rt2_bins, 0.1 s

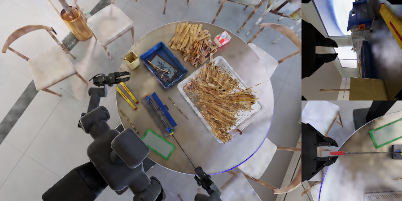R 286 -462 109, 1 12 -99, 100 -9 0, 37. L 333 435 201, 88 -48 3, 48 88 1, 26. Camera 182 -24 1450, 13 16 -98, 78 -62 0

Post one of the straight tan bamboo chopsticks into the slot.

0 128 128 128 128 128 128 166 129 130 127 129 128 131 194
